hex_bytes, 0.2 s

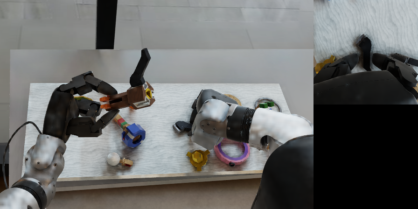R 181 711 509, -28 96 0, 18 6 98, 25, tips -20 82 123, -18 115 115, -53 60 56. L 2 546 430, 97 -22 11, -20 -45 87, 23, tips 2 67 127, 2 97 130, 42 40 58. Camera 780, 11 78 62, 99 -14 0

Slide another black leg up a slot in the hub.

806801804800800800C93800800800800800800800800800800800800800800800FFF800800800800800800800800800
